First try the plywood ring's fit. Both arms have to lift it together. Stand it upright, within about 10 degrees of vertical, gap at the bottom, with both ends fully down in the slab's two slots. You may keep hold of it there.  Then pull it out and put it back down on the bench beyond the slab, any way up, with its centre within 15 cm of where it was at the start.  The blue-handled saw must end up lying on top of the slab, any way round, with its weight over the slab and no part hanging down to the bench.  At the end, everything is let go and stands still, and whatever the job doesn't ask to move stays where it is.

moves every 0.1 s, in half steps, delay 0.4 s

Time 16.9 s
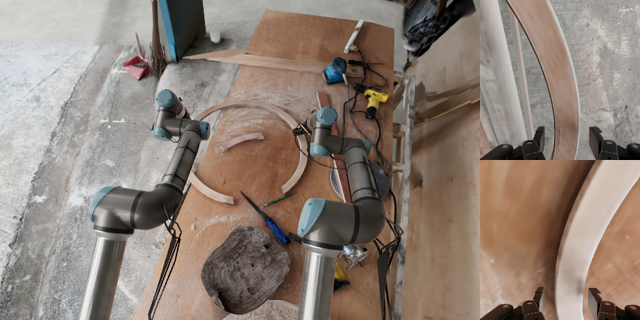C558 R575785469488589543403500474055 L437785477513594531408500538054

R500506500498498498460 L500504502500500502460
R500504500498498498460 L500502502500500502460
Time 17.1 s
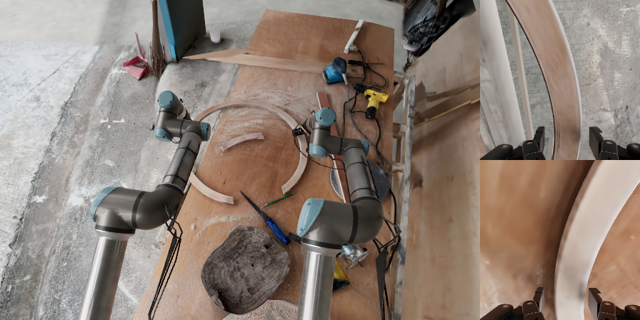C558 R575786469488589543403500474055 L438787477513594531408500538054

R500502500498498500460 L500502502500500502460
hold
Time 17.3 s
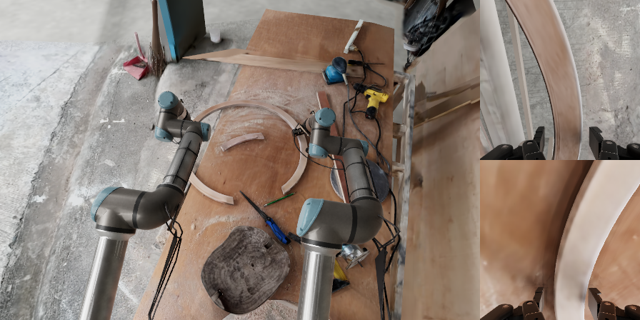C558 R575787470488589543403500474055 L438787478513594531408500538054

R500502500500500500460 L498500500500500500460
R502502500500500500463 L496500498500500500466
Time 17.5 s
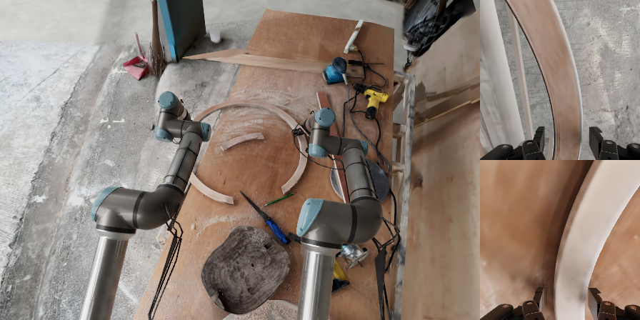C558 R575787470488589543403500474055 L438788478513594531408500538054

R502502500500500500463 L496500498500500500466
R502502500500500500463 L496500498500500500466
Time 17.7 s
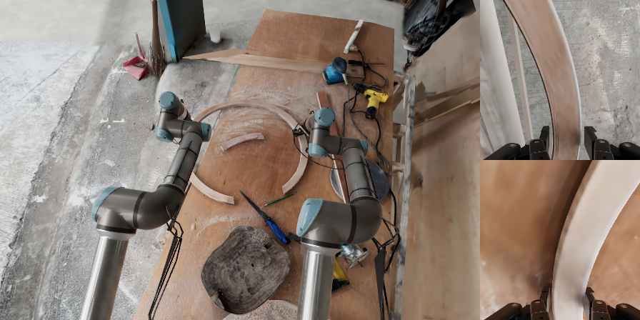C558 R574787470488590543404500474037 L438788478512594531408499538033

L498500498
L498500498
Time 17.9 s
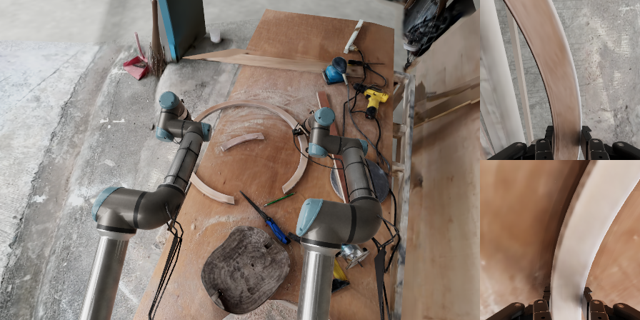C558 R574787470488590542404500473037 L438788478512594531408499538033

hold
hold
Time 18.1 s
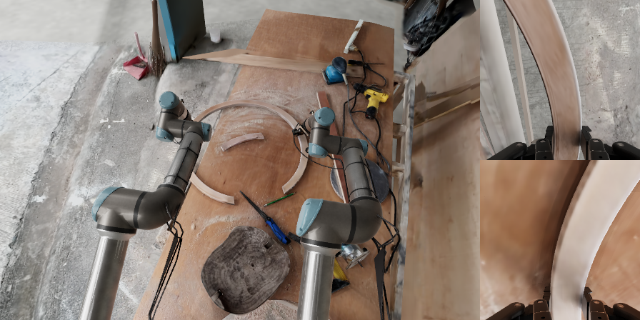C558 R574787470488590543404500473037 L438788478512594531408499538033

R500488500 L498488498
R500478500 L498478498
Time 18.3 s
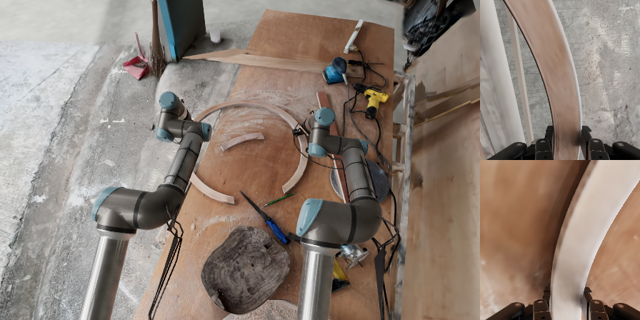C558 R574787470488590542404500473037 L438788478512594531408499538033

R500450500502502500490 L498446498
R500422500 L498416500
R500376500510502501490 L498364498508500501490
R500344498516502502490 L498322496515500504490
R499324492525500505490 L496292482517498508490
R499314488531498507490 L496274468519496512490
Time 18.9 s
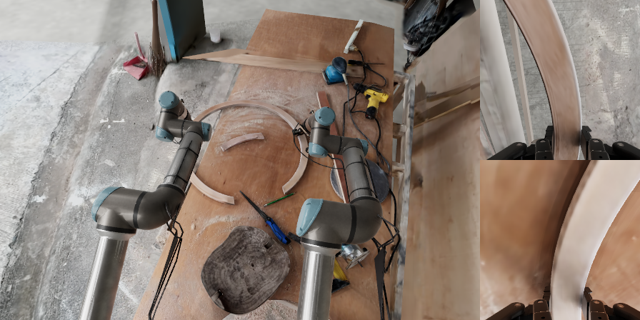C558 R574786469488590542404500473037 L438786477512594531408500538033

R496314480535496506490 L494268444516492516490
R493316471539494506490 L491266424514488520490
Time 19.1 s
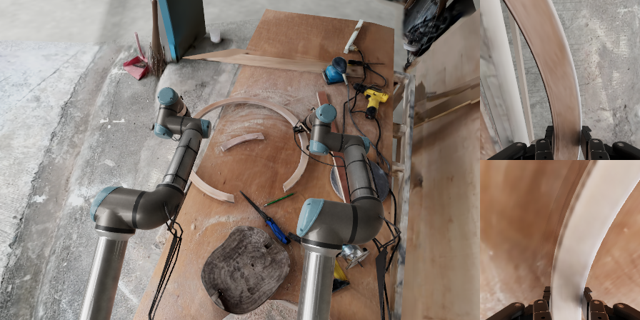C558 R574778469488589544404500473037 L438777478512594532408499538033

R489326461539492506490 L489274401511484523490
R486334451539490508490 L486282381509482525490
